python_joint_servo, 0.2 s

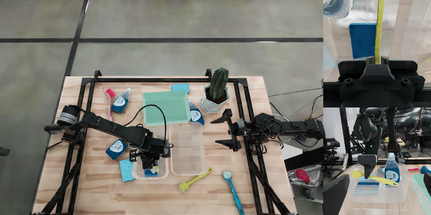R joints 2 5 1 5 -5 3, -23 -215 211, -11 99 3, 99 12 -4, 80. L joints -12 113 83 -48 9 73, -119 55 86, -22 -21 -95, 9 -98 19, 8. Camera -297 13 1043, 42 0 -91, 0 -100 0
right.servo_j([0.041, 0.088, 0.026, 0.080, -0.081, 0.053])
right.gripper.move(0.080)
left.servo_j([-0.209, 1.972, 1.445, -0.829, 0.162, 1.267])
left.gripper.move(0.008)

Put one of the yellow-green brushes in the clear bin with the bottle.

left.servo_j([-0.221, 1.955, 1.288, -0.678, 0.161, 1.254])
left.gripper.move(0.000)
